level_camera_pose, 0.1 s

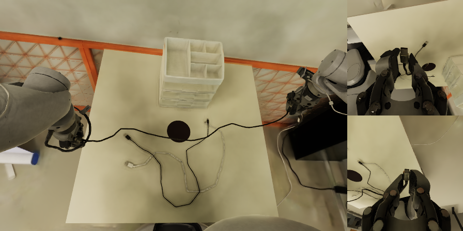R 533 643 378, 1 100 3, 89 0 -46, 10. L -205 639 220, 1 100 0, 14 0 99, 15. Camera 863, 12 89 44, 99 -14 0
R633661344501600503589500454010 L449660305501600500514500599015

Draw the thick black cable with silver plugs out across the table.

R637663349503600508581503441000 L445662313500600500513500599000
